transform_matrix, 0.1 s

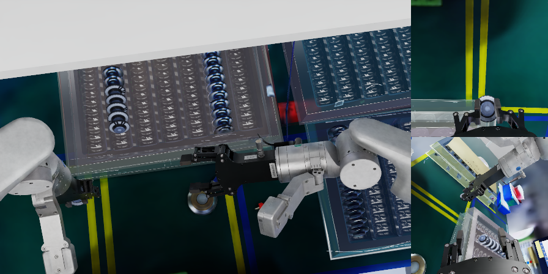R 295 50 193, 5 97 -24, 67 15 72, 53. L 289 268 105, -12 0 -99, -9 100 1, 22. Camera 170 49 1021, 22 -3 -98, -12 -99 0
right matrix: -0.736 0.675 0.052 0.295 0.203 0.146 0.968 0.050 0.646 0.723 -0.245 0.193; gripper: 0.053
left matrix: -0.989 -0.091 -0.118 0.289 -0.091 0.996 -0.004 0.268 0.117 0.007 -0.993 0.105; gripper: 0.022

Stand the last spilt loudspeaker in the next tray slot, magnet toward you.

right matrix: -0.736 0.675 0.053 0.295 0.204 0.146 0.968 0.050 0.646 0.723 -0.246 0.193
left matrix: -0.996 -0.074 0.047 0.305 -0.074 0.997 0.002 0.254 -0.047 -0.001 -0.999 0.121; gripper: 0.011
